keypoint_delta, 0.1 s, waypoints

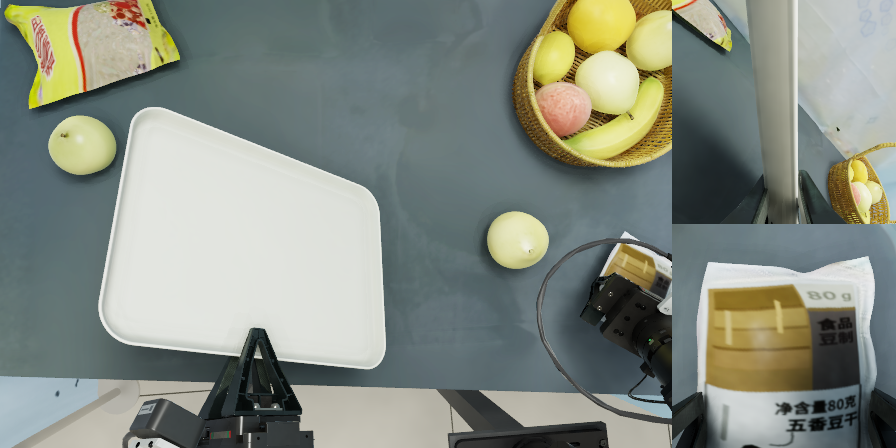R 385 645 -41, 20 91 37, 87 0 -48, 90. L -69 471 -68, -4 31 95, 62 -73 27, 16. Camera 703, 2 100 9, 100 -2 0

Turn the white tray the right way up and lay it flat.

R500500500505500498496500503 L504489503491501497514481507
